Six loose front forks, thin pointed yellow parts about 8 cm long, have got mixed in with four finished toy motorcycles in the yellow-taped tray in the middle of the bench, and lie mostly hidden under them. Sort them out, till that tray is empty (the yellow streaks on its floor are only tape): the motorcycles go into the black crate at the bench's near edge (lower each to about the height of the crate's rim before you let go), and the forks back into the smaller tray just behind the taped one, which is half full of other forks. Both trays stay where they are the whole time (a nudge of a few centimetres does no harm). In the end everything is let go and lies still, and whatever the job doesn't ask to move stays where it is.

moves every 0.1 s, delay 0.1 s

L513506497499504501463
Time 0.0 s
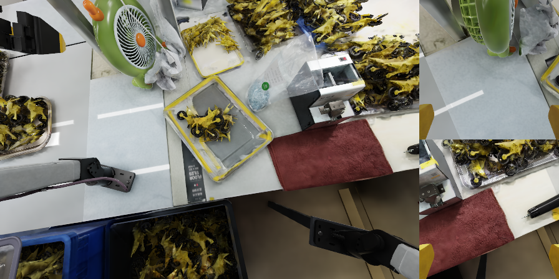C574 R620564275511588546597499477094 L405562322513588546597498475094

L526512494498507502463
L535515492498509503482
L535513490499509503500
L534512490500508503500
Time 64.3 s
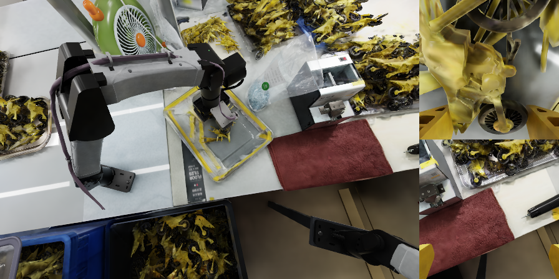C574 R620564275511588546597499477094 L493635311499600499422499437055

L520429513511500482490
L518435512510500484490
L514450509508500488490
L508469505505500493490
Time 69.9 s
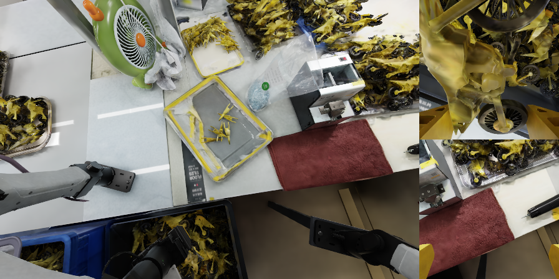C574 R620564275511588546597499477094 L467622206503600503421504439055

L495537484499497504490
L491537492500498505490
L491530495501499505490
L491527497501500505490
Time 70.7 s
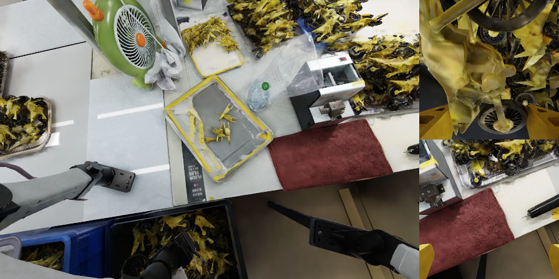C574 R620564275511588546597499477094 L467633201503600501423503437055

L492523498501500504490
L492524498501500504490
L491523498501500505490
L491520499501500505490
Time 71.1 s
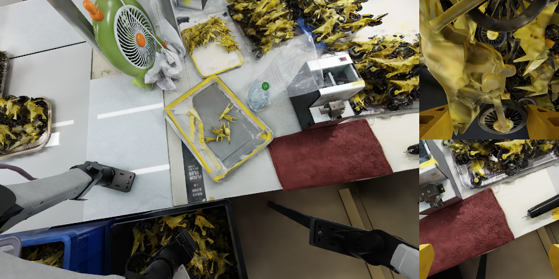C574 R620564275511588546597499477094 L468636201503600501423503437055

L491517499501500505490
L492515499501501504490
L493514499501501504490
L493514499501501504490
L493514499501501504490
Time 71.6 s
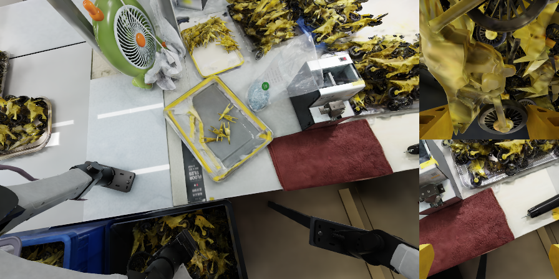C574 R620564275511588546597499477094 L467637201502600501423502436055

L493512499501501503490
L496506500
L498502499
hold
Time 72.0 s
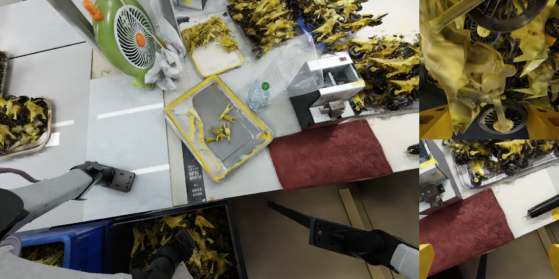C574 R620564275511588546597499477094 L465640201499600502422500437055

hold
L500501500500500500524
L500501500500500500524
L500500501500500500520
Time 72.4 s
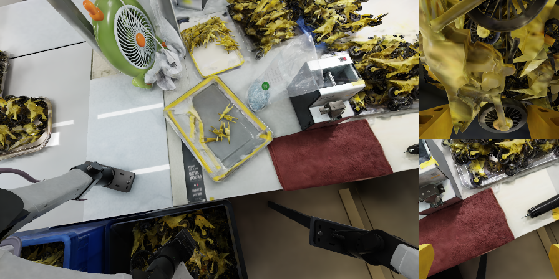C574 R620564275511588546597499477094 L465640201499600501422500437077

hold
hold
hold
L501486503499498499500
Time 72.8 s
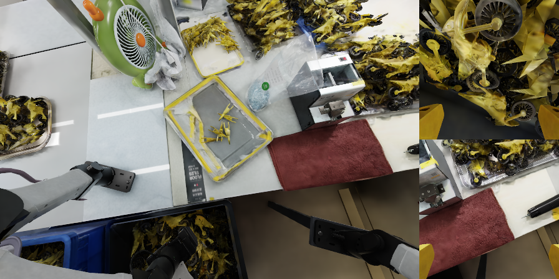C574 R620564275511588546597499477094 L465640201499600501422500437077

L502471505499497497500
L505459508497495495500
L511447509495494492500
L516445515494493490500
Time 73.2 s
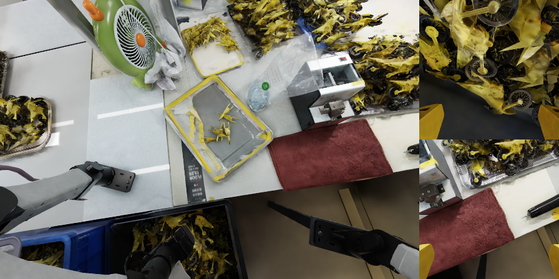C574 R620564275511588546597499477094 L463634203498600502423500436077

L520448521494493490500
L523455527495493490500
L523460531495495490500
L523468535496496490500
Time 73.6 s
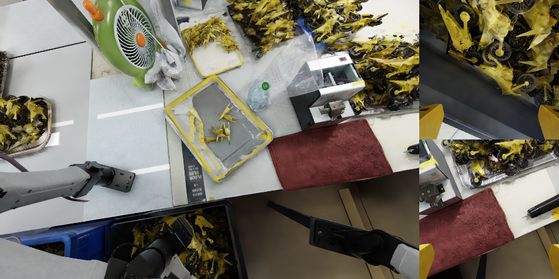C574 R620564275511588546597499477094 L467624212503600499430501429078

L520474539496497490500
L516482542497498492500
L512488543498499493500
L513490542497499493500
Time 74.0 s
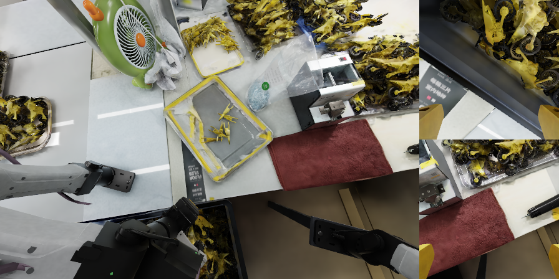C574 R620564275511588546597499477094 L472620225509600497435503424078

L513490542497499493500
L514489542497499492500
L513489541497500492500
L512489541497500492500
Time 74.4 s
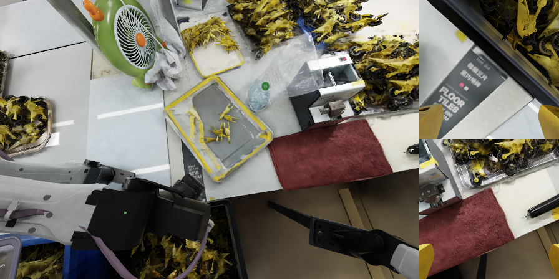C574 R620564275511588546597499477094 L476620237513599495439504420078

L512490540497500492500
L512490540498500492500
L512490540498500492500
L512490541498500492500
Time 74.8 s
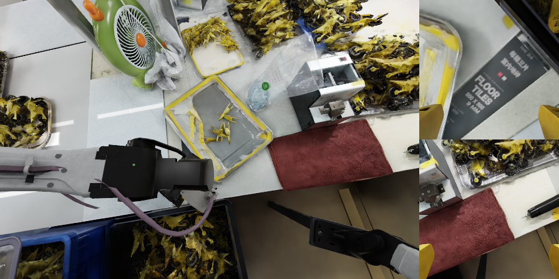C574 R620564275511588546597499477094 L480620251519598493444505417078

L513491541498500493500
L514491541498500493500
L517492541498500493500
L521489542498499491500
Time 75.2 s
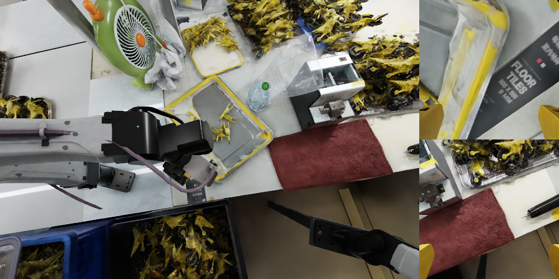C574 R620564275511588546597499477094 L481620265522597491448504415078

L523486542498499490500
L523487543498499490500
L523488543499499490500
L519488530500501492500
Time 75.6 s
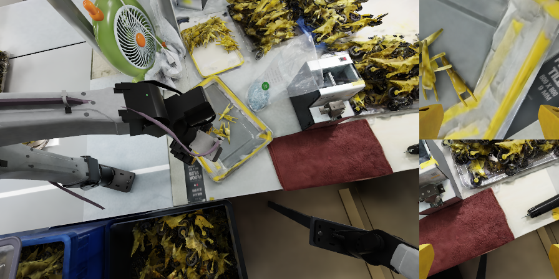C574 R620564275511588546597499477094 L486621279528595490454504411078

L517491527500501493500
L517492527500502493500
L516494530500501494500
L513492523501501494500
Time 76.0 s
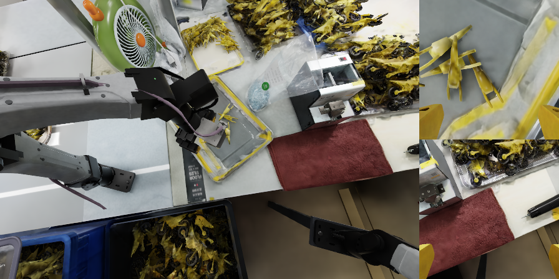C574 R620564275511588546597499477094 L488623287530595488455503411078

L513492519502502494500
L513492518502502494500
L513494519502501495500
L512494518502501495500
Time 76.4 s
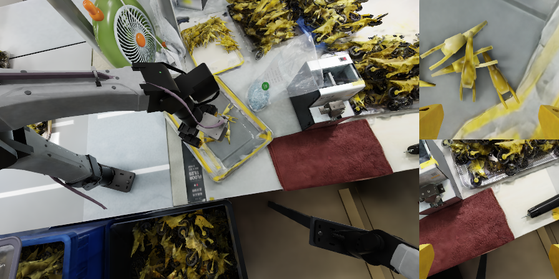C574 R620564275511588546597499477094 L489624290531594488454503411078

L512492517502501495500
L511491517502501495500
L511491518502501495500
L511492517502501495500
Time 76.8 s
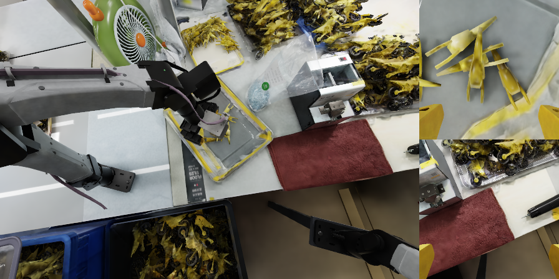C574 R620564275511588546597499477094 L490626292530594488455503411078

L511491515502501495500
L510489512502501495500
L510488511502501495500
L510487511502501495500
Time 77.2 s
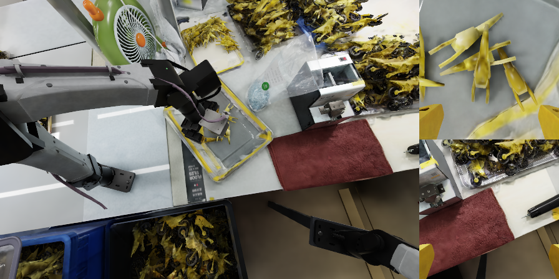C574 R620564275511588546597499477094 L490627293531594488454503411078

L510488511502501495500
L509488511502501495500
L506491508501501497500
L504494504
L502498501
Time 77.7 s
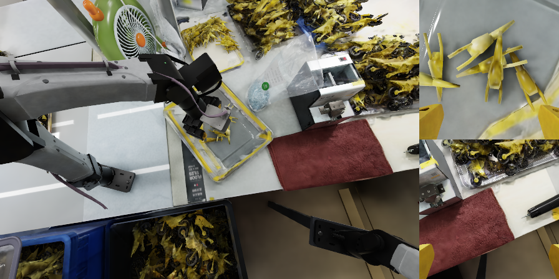C574 R620564275511588546597499477094 L493624296535593489454507412078

hold
L498501499
L498501499
hold
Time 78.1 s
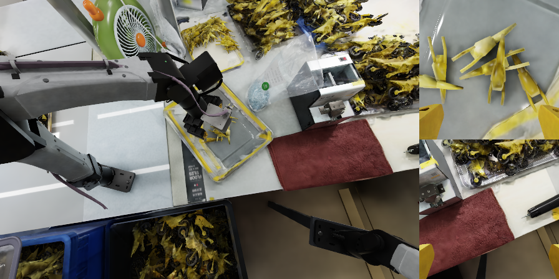C574 R620564275511588546597499477094 L493624296534593489453507412078

hold
hold
L502509499499500502460
L503516498498500503460
L504520497497501504472
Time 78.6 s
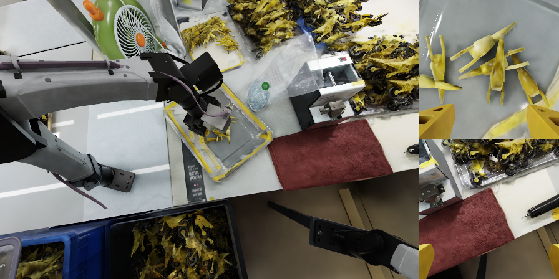C574 R620564275511588546597499477094 L493626296533594488453505412039

L505517496498501504490
L506512496499501502495
L505508496499501501500
L505507496
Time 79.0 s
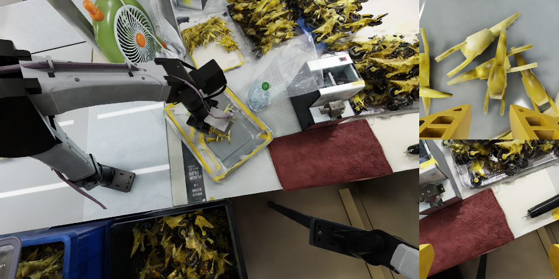C574 R620564275511588546597499477094 L493632296529595485453500412030

L506507496499501501500
L506507495
L506507495499502501500
L505506494
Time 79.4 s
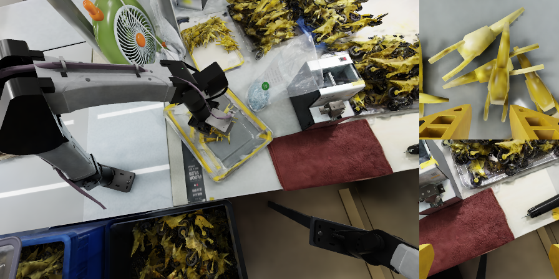C574 R620564275511588546597499477094 L493634296527595484453498412030

L506503494
L505501493
L505500494
L504500494
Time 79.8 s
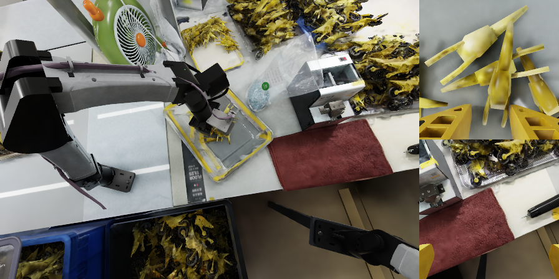C574 R620564275511588546597499477094 L494635296526595484453498412030

L504500494
L504500494
L503500495
L502500497
hold
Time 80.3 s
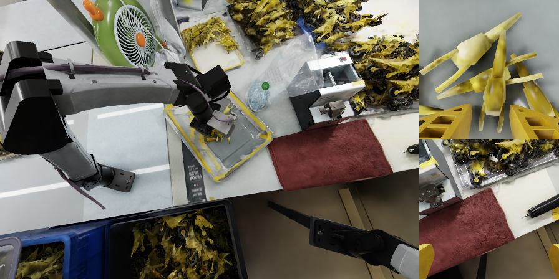C574 R620564275511588546597499477094 L494635295526595483452498413030

hold
hold
L501500500500500500470
L501500500500500500470
L500500500500500500483
